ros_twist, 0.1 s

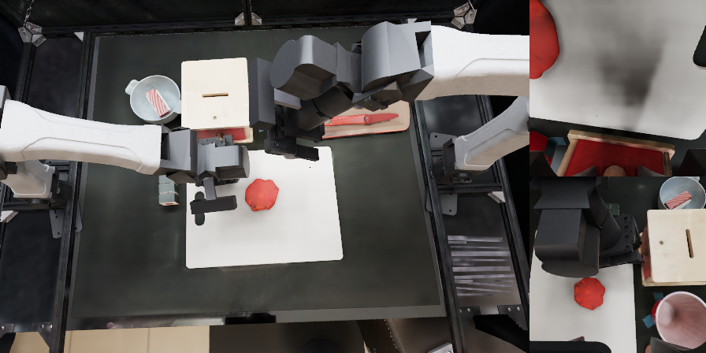R 41 -82 197, 2 54 -84, 100 -2 0, 74. L 96 71 55, 35 -14 -93, -3 99 -16, 47. Camera -165 -30 735, 24 0 -97, -6 -100 -1

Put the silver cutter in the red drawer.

right_twist: {linear: {x: 0.000, y: 0.000, z: 0.000}, angular: {x: 0.00, y: 0.00, z: 0.00}}
right_gripper: {position: 0.074}
left_twist: {linear: {x: -0.063, y: 0.022, z: 0.116}, angular: {x: 0.00, y: -0.01, z: 0.03}}
left_gripper: {position: 0.064}
